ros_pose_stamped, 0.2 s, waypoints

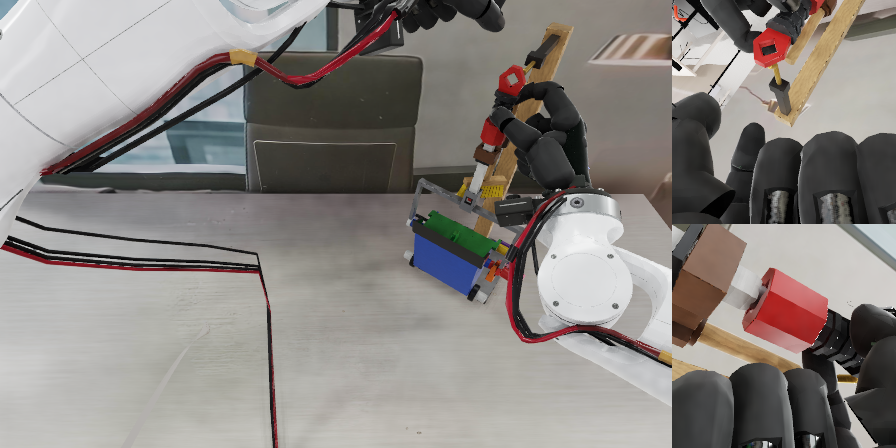R 541 -233 429, 59 73 35, -78 62 1, 20, tips -15 -133 191, -7 -159 190, -19 -117 104, -8 -115 99, 5 -116 88. L 529 -186 538, -24 -86 -45, 97 -19 -14, 21, tips -16 141 198, -11 164 191, -13 122 113, 1 121 103, 13 122 90. Camera 90 -16 695, 69 -1 -73, -2 -100 0
right_pose: {position: {x: 0.5414, y: -0.2332, z: 0.4293}, orientation: {x: -0.243, y: 0.514, z: 0.359, w: 0.740}}
right_gripper: {position: 0.0201}
right_thumb: {thumb_x: -0.0148, thumb_y: -0.1328, thumb_z: 0.1907}
right_index: {index_x: -0.0072, index_y: -0.1587, index_z: 0.1903}
right_middle: {middle_x: -0.0191, middle_y: -0.1174, middle_z: 0.1044}
right_ring: {ring_x: -0.0084, ring_y: -0.1154, ring_z: 0.0986}
right_little: {little_x: 0.0048, little_y: -0.1162, little_z: 0.0879}
left_pose: {position: {x: 0.5286, y: -0.1858, z: 0.5375}, orientation: {x: 0.632, y: 0.568, z: -0.443, w: 0.285}}
left_gripper: {position: 0.0213}
left_thumb: {thumb_x: -0.0163, thumb_y: 0.1410, thumb_z: 0.1979}
left_index: {index_x: -0.0114, index_y: 0.1641, index_z: 0.1907}
left_middle: {middle_x: -0.0130, middle_y: 0.1219, middle_z: 0.1134}
left_ring: {ring_x: 0.0012, ring_y: 0.1211, ring_z: 0.1027}
left_little: {little_x: 0.0132, little_y: 0.1220, little_z: 0.0904}

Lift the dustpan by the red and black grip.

right_pose: {position: {x: 0.5413, y: -0.2331, z: 0.4294}, orientation: {x: -0.243, y: 0.514, z: 0.359, w: 0.740}}
right_gripper: {position: 0.0000}
right_thumb: {thumb_x: -0.0152, thumb_y: -0.1330, thumb_z: 0.1907}
right_index: {index_x: -0.0072, index_y: -0.1589, index_z: 0.1904}
right_ring: {ring_x: -0.0085, ring_y: -0.1154, ring_z: 0.0985}
left_pose: {position: {x: 0.5286, y: -0.1873, z: 0.5399}, orientation: {x: 0.633, y: 0.567, z: -0.444, w: 0.286}}
left_gripper: {position: 0.0237}
left_thumb: {thumb_x: -0.0159, thumb_y: 0.1413, thumb_z: 0.1978}
left_index: {index_x: -0.0112, index_y: 0.1637, index_z: 0.1904}
